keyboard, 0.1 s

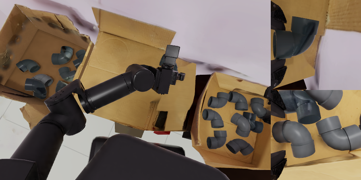R 639 877 115, 1 100 0, 44 -1 90, 71. L 172 824 295, 29 86 42, 94 -18 -29, 59. Camera 864, 0 97 24, 100 0 0

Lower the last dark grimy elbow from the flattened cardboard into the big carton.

L> a12 r8 w3 j1 x41
